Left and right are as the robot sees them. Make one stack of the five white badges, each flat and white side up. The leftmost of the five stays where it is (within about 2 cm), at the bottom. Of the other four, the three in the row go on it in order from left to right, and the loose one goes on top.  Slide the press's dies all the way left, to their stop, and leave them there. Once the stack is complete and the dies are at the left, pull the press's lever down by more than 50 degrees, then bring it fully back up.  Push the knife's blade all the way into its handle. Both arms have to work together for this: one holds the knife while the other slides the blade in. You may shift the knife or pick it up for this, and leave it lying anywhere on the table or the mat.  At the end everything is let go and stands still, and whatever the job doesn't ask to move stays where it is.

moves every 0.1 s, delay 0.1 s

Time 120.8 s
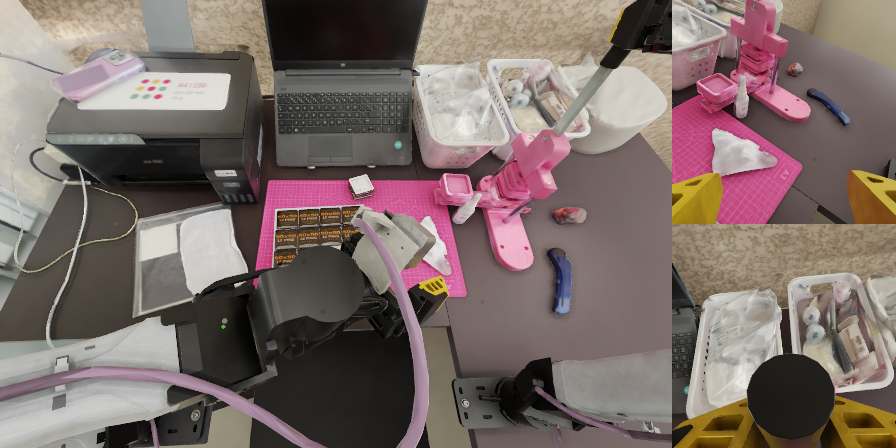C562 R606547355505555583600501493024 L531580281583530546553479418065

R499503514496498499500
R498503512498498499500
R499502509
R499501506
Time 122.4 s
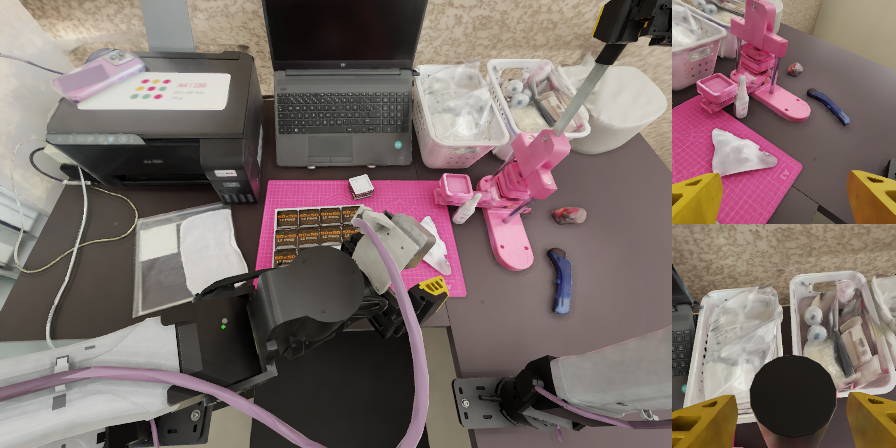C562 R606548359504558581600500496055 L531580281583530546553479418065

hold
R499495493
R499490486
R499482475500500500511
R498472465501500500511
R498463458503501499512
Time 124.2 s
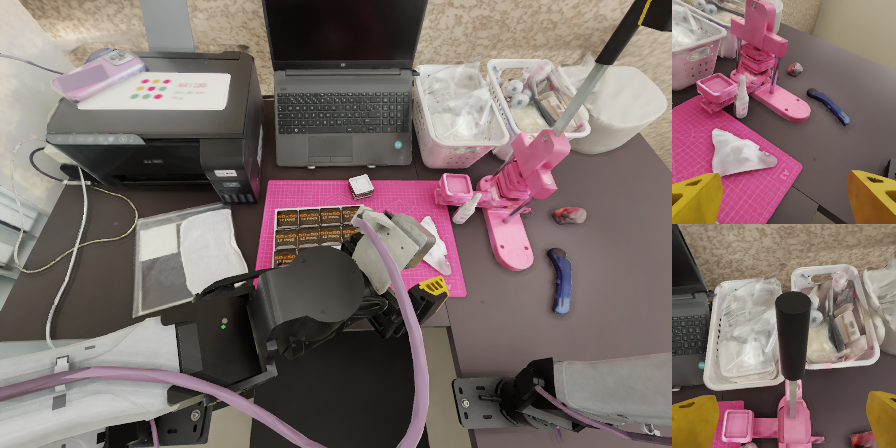C562 R604537342503559580600500496075 L531580281583530546553479418065

R500497499
hold
hold
hold
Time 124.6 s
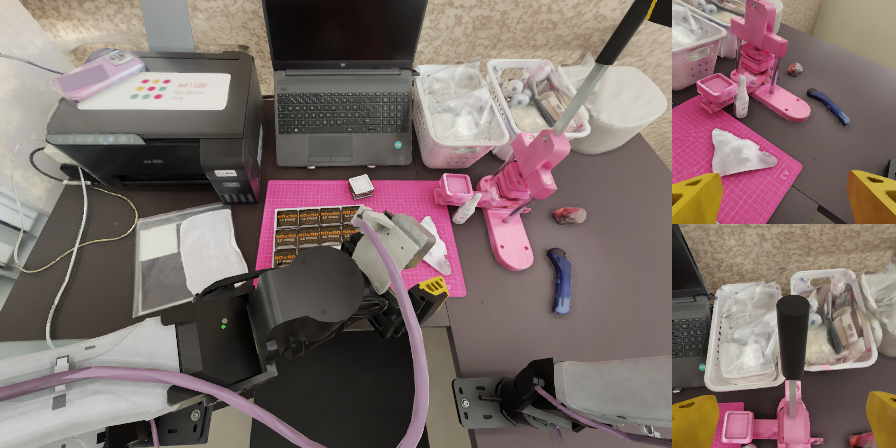C562 R604535342503558581600500496075 L531580281583530546553479418065

R501502501
R501502501
hold
hold
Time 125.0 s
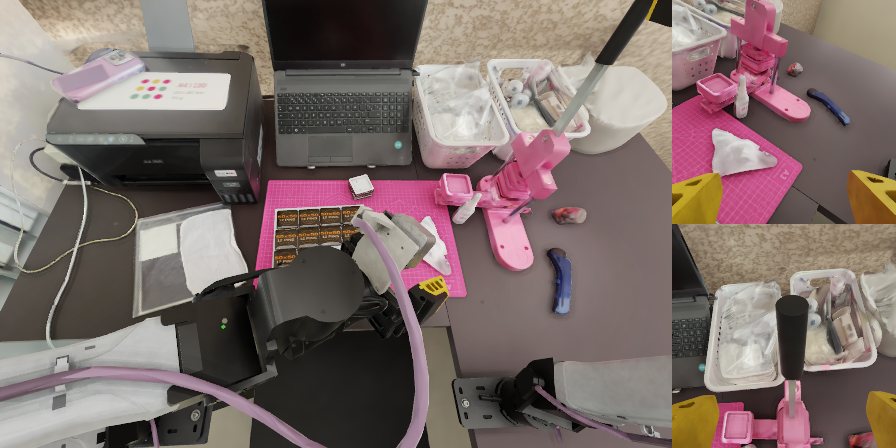C562 R605535342503558581600500496075 L531580281583530546553479418065

R500502501
hold
hold
hold
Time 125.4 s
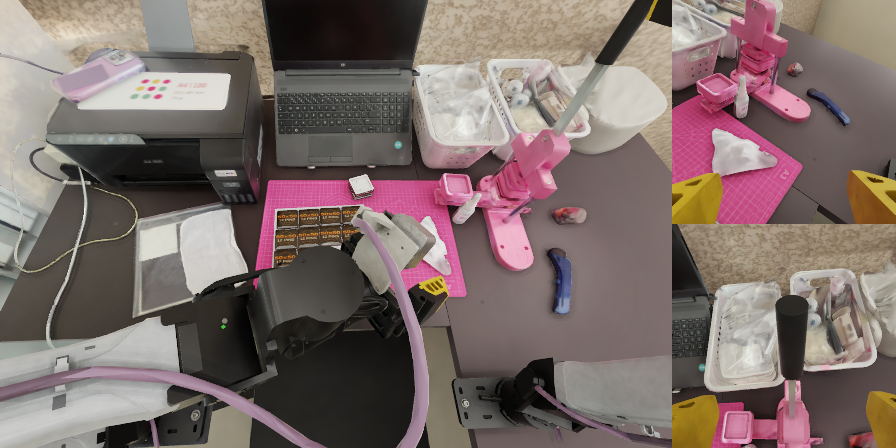C562 R605535342503558581600500496075 L531580281583530546553479418065

hold
hold
hold
hold
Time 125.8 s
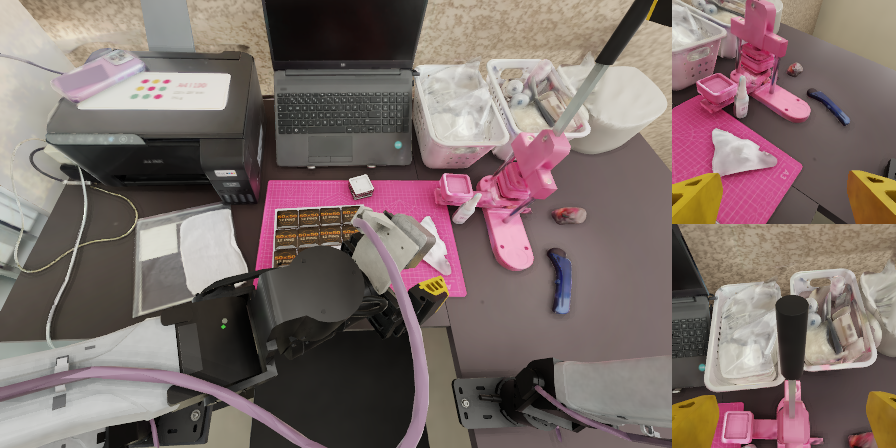C562 R605535342503558581600500496075 L531580281583530546553479418065

done
